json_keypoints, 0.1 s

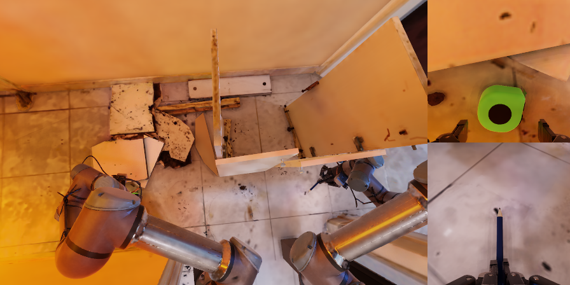R 325 -404 32, -28 35 -89, 80 59 -1, 8. L 321 587 62, -27 4 -96, -15 -99 0, 87. Camera 406 214 1241, 14 -6 -99, -9 -99 5
{"right": {"points": [357.9, -446.0, 139.5, 313.5, -412.0, 32.4, 336.0, -395.3, 32.0]}, "left": {"points": [353.5, 582.2, 177.3, 313.1, 534.0, 61.9, 329.5, 639.9, 61.7]}}

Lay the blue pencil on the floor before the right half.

{"right": {"points": [358.1, -446.2, 134.9, 318.0, -410.0, 27.3, 334.1, -398.1, 27.2]}, "left": {"points": [352.2, 581.5, 171.2, 311.4, 533.1, 55.9, 327.9, 639.4, 55.6]}}
